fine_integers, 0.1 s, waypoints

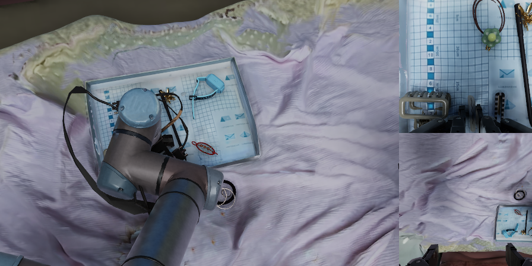R 375 -333 456, 48 2 -88, 0 100 2, 88. L 618 117 50, 5 5 -100, 1 -100 -5, 17. Camera 126 94 1396, 36 -8 -93, -21 -98 0
37543,-33327,45575,86,26371,298,8758,61811,11676,5014,-30942,-79,-838,1656

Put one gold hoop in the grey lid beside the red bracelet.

37545,-33328,45576,85,26371,298,8760,60221,9670,8127,-30985,2154,-612,1672
